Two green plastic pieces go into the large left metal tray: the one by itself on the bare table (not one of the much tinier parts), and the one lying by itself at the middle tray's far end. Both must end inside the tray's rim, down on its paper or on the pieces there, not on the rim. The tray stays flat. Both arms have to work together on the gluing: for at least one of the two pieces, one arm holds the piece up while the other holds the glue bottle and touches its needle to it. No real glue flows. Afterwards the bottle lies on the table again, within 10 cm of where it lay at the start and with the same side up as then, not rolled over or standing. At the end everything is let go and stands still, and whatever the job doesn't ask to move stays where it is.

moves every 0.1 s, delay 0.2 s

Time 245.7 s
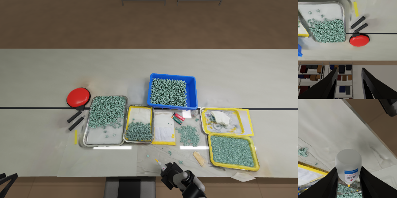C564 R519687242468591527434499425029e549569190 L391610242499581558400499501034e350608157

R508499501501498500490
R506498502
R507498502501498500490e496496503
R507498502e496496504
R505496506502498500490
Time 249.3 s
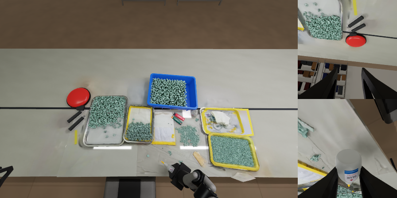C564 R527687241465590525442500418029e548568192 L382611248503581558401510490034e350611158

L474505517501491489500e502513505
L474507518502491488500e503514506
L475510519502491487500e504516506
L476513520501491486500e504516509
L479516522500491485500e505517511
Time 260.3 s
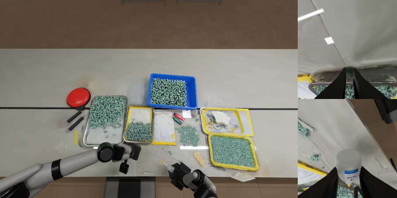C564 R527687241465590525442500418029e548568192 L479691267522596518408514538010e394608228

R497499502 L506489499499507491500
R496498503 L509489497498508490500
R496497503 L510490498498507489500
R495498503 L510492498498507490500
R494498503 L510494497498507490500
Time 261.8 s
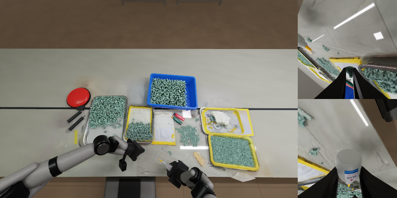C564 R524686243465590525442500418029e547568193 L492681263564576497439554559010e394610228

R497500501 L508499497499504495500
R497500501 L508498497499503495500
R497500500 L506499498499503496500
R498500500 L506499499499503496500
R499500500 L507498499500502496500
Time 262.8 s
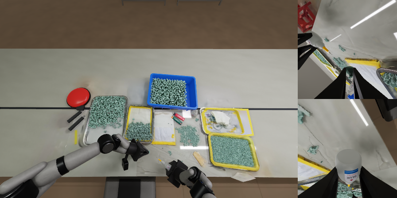C564 R523686243465590525442500418029e547567193 L497680260573567488453563562010e398614228

L505500497498502496500
L507500495499503496500
L506500497499503497500
L505500499
L504500499
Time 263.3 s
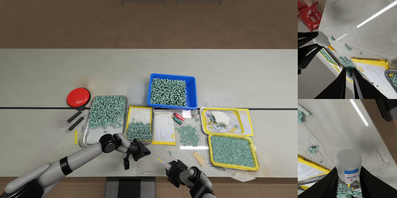C564 R523686243465590525442500418029e547567193 L500680260577562484460566563010e400617227

L502500500e500506498
Le499505498
hold
L501500498
hold
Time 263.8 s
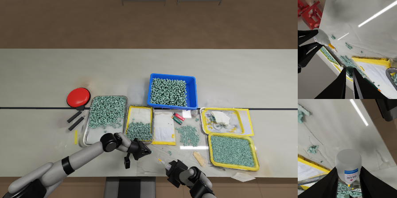C564 R523686243465590525442500418029e547567193 L500680260577562484460567563010e401618227

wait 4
R499500501
R497500503
R496499504
R497499503
R498499503
R497499503
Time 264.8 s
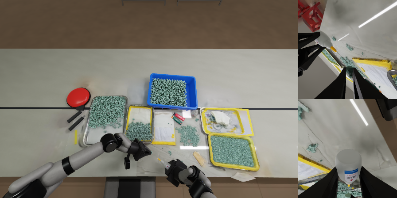C564 R522685244465590525442500418029e547567194 L500680260577561483460567563010e401618227

R496499504
R497499503
R497499503
R497499504
R496499505
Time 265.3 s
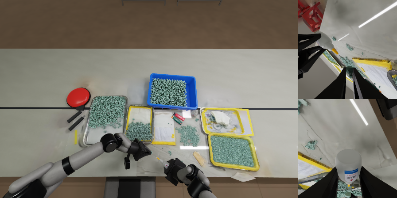C564 R521685245465590525442500418029e546567194 L500680260577561483460567563010e401618227

R498499503
R498499502
R498499503
R496499504
R497499504
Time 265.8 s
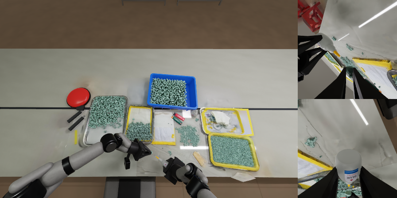C564 R519684247465590525442500418029e546567195 L501680260577561483460567563010e401618227

R497499503
R497499503
R496498503
R497498503
R498498502
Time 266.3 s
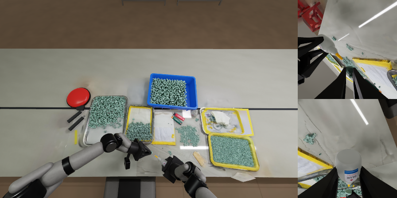C564 R518684248465590525442500418029e546567196 L501680260577561483460567563009e401618227

R498499502
R498498502
R497498503
R497498503
R497499503
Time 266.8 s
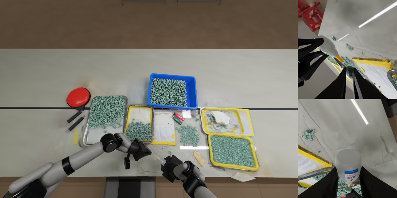C564 R517683249465590525442500418029e545567196 L501680260577561483460567563009e401618227

R497499502
R498499502
R498499502
R498498502
R498499502
R500500500
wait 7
R504503497
R509505494
R509504495
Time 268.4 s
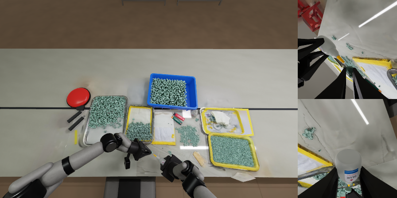C564 R516683249465590525442500418029e545567196 L501679260577561484460567563009e401618227

R505503497499502498490 L494500501
R502503497498503498490 L488500502
R500503496498504498490 L484500503501500501500e488503496
R498503497498504498490 L480503504e486503495
R500502497498503498490 L487502504
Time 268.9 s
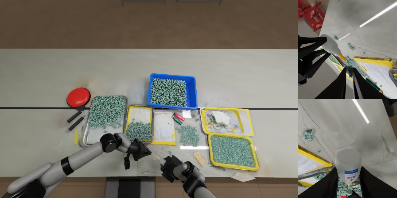C564 R516684248465590526440500420029e545567196 L498679260577561483461566564009e399618227

R501502498498503498490 L487503503501499502500
R499501498498503499490 L485502504502500503500
R497502498498503499490 L481502505502500505500
R497502499499503498490 L480503506503500505500
R497501499499503498490 L482500506503500505500e489498497
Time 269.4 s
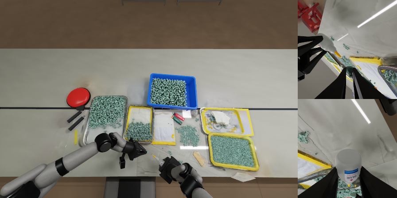C564 R515684247466590526437499423029e545567196 L492679261576564484459565564009e395618225

R496501498498503498490 L481502506503499505500e489499497
R497501499498503498490 L481502508503499504500
R497501499e503503497 L485504505502499504500
R497501499499503499490e504504497 L486502505502499504500
R500504496498504499490 L486499506503500504500
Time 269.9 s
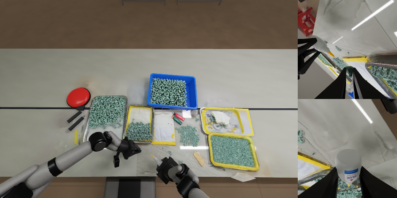C564 R511684248468591527433499425029e545567196 L485680263571569486455560566009e391616225

R501506492497505498490 L482501507503500504500
R499505493497505498490 L481502507503500505500
R498503494497504498490 L481502506503500505500
R499503495497504498490 L481501507503500505500
R497503496497504498490 L481501507503499505500
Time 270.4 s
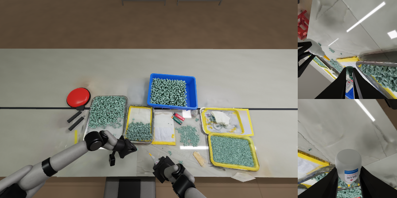C564 R509684248471591529429499430029e546568196 L479680265568573489452555568009e388614224

R496503497498504498490 L481501507503499505500e491497497
R497502497e503504498 L486501505502500504500
R496503496498502499490e503505498 L486501507503499503500
R499504495497504499490 L484502506502499504500
R500505493497504498490 L481502508503499505500
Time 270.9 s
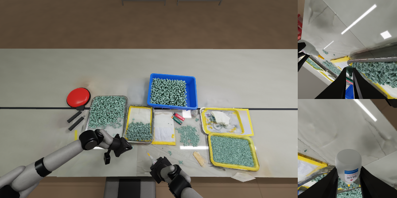C564 R505684249473592530425499433029e546568196 L473679266564577491449550570009e385611224

R498503494497504498490 L481502508503500505500
R497503496498504498490 L480501508504500505500
R497503496498504499490 L481501507503500505500
R495503495497503499490 L481501507503500505500
R495503495497503499490 L481500507503500505500
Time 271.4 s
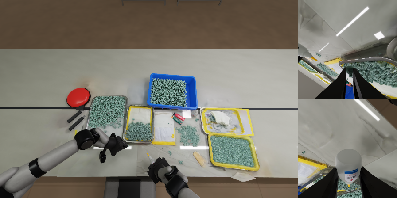C564 R503685248476593530420499440029e547569196 L465681269558582495445543572009e382609223

R496503496498502499490 L485500505502500504500
R496504495498502499490 L486500505502500503500
R496504495497503498490 L485500505502500504500
R494503495497503498490 L482500506502499504500e495486500
R493503496498503499490 L481500507503500505500e496484501
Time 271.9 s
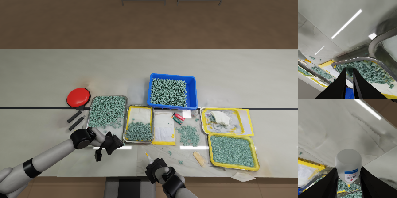C564 R501685247479593530417499444029e546570197 L459681271553585497443538573009e380606223

R494503495497503499490 L482499510503499504500
R494503495497503499490 L481498510503499504500
R494503496498503499490 L481499509503499504500
R494504495498503499490 L481500507503500504500
R496503495497502499490 L487499505503500503500
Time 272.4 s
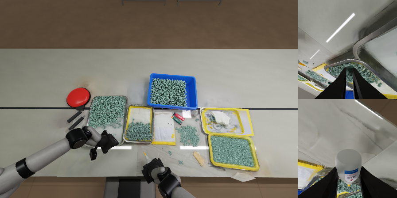C564 R498686247482594530414499450029e546570198 L451681273547588500441531574009e378601223

R495502496498502499490 L487499505502500503500e498488500
R495502496498502499490 L485499507503500503500e499486501
R493503495497503499490 L483498510503499503500
R493503496497503499490 L483497509503499503500
R493503495498503499490 L482498508503499504500
